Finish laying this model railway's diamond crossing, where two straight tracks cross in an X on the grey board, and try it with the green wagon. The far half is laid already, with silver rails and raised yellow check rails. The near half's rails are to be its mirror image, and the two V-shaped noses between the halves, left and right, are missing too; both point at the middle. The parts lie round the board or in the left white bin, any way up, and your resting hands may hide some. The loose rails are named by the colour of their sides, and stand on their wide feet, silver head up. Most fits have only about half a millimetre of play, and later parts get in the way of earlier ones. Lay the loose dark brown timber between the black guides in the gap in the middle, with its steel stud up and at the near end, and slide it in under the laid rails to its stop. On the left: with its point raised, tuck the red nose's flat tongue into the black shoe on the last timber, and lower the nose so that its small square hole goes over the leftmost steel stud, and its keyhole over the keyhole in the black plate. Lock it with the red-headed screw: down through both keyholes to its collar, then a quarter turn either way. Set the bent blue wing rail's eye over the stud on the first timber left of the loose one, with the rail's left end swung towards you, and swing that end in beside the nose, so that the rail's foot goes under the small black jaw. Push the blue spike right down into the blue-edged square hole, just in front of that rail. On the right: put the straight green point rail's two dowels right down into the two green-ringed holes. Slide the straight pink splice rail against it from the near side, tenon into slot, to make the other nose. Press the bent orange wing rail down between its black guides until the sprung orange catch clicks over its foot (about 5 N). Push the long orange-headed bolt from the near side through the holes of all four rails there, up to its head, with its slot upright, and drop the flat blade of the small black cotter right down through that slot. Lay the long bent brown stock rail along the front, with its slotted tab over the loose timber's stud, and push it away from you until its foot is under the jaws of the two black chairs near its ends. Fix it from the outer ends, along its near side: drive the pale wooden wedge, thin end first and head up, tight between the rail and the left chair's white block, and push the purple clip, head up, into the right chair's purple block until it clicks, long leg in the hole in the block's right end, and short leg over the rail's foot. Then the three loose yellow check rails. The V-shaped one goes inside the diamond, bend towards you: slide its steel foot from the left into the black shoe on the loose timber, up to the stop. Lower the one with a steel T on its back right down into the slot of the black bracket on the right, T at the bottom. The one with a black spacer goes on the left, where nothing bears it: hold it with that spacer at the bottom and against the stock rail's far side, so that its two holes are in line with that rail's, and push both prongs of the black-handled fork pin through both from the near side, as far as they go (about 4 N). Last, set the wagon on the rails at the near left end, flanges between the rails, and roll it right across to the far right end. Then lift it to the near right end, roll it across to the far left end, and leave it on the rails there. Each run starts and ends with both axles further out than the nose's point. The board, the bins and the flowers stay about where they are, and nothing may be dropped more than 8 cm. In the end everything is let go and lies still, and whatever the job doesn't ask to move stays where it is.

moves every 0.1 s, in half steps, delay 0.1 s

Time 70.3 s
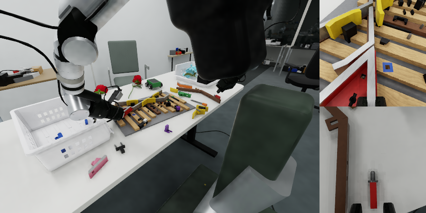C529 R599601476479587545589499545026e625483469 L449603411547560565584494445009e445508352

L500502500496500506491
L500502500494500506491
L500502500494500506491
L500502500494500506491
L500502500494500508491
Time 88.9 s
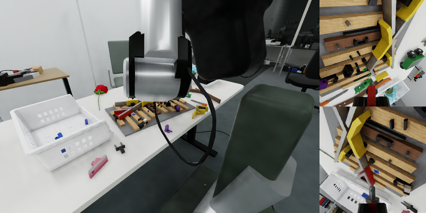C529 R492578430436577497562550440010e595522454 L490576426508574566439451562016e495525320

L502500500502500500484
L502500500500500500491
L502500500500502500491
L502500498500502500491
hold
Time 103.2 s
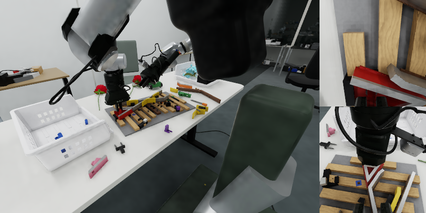C529 R471576441437548439429497570020e563506477 L444599417500600500582500557015e450512357

hold
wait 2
L502472500
L500442500
L496458500
L494488500
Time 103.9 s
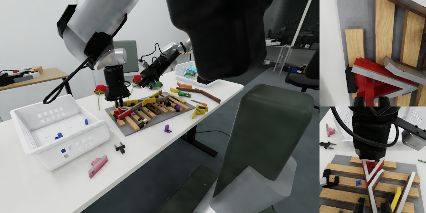C529 R471576441437548439429497570020e563506477 L445593417500600500583499556017e448511355

hold
hold
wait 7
L496494490500492502500
L492488482502484504500
L487486478502484506500
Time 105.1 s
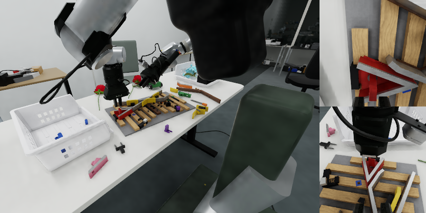C529 R471576441437548439429497570020e563506477 L444592416499600501580500560017e447510353

L485488476502484506500
L487490476502482506500
L489492478502484506500
L490492480502486506500
L487492476502484506500
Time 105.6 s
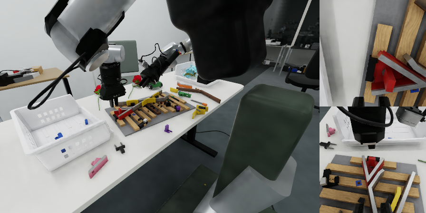C529 R471576441437548439429497570020e563506477 L441589410494600502569503572017e446510346

L487492474502482504500
L487492478502484504500
L487492478502486506500
L487494476502484506500
L487494474502482506500
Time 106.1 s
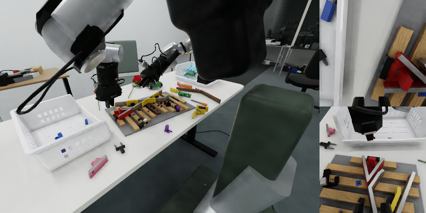C529 R471576441437548439429497570020e563506477 L437587404489599503557504582017e446509340

L487494476502484504500
L487494476500486504500
L485494476500484506500
L487494476502484506500
L489496476502484506500
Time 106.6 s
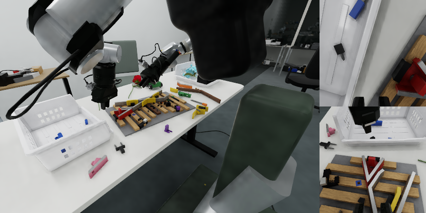C529 R471576441437548439429497570020e563506477 L434585398484599502542505590017e447508334

L487496476502484506500
L487496476502484504500
L487496474502482506500
L487496476502484506500
L489498476502486504500
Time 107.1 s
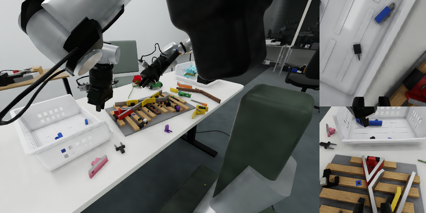C529 R471576441437548439429497570020e563506477 L430584392479598501527505596017e448507328

L485498476502484506500
L487498476502482506500
L489498478502484504500
L487498476502484504500
L485498476502484506500e516506482
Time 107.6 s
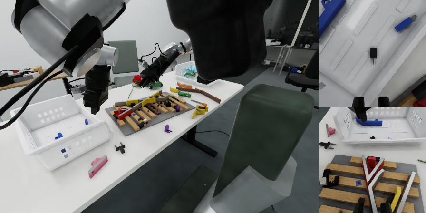C529 R471576441437548439429497570020e563506477 L427584386475597498511505599017e449507324

L487500478502484506500e516508484
L494502480502484504500
L498500490502492502500
L498500490502492502500
L494500488502490504500
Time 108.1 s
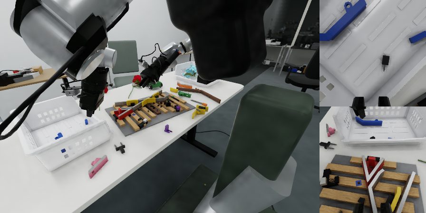C529 R471576441437548439429497570020e563506477 L424584380471596496499503600017e452507320

L492502486500490504500
L494502488502490502500
L494502488502490502500
L494502490502492504500
L496500494500494502500
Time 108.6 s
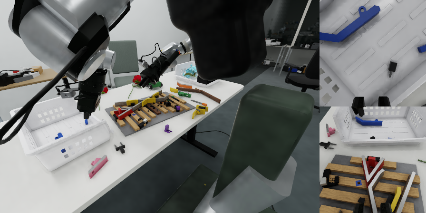C529 R471576441437548439429497570020e563506477 L422584377469595494489502599017e453507318

L498502496502494502500
L498502496502494502500
L498502494502494502500
L498502496
L498502496500496500500
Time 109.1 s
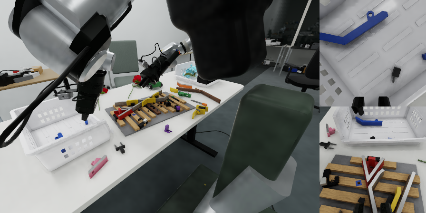C529 R471576441437548439429497570020e563506477 L421584375467594493483501599017e454507317

L498502496500494502500
L498502496502494502500
L498504496502494502500
L498502496
L498502498502496500500
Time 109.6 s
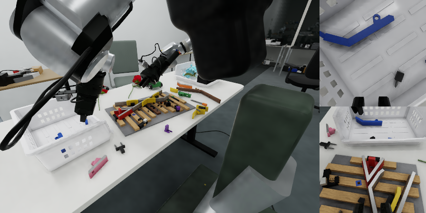C529 R471576441437548439429497570020e563506477 L420585373466594492478501598017e455508317

L498502498502494502500
L498502496502494502500
L500504498
hold
hold
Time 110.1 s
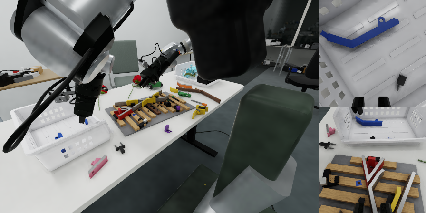C529 R471576441437548439429497570020e563506477 L419585372465593491475500597017e455508316

hold
hold
hold
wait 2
L496498496500506500514
L490498492500514498514
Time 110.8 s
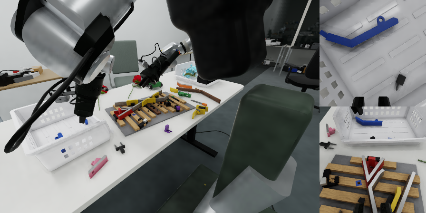C529 R471576441437548439429497570020e563506477 L419585372465593492476499597020e455508316

L482502484498524498508
L476504483498530498500
L477506479496532498500
L479506478496534498500
L481508478498534498500
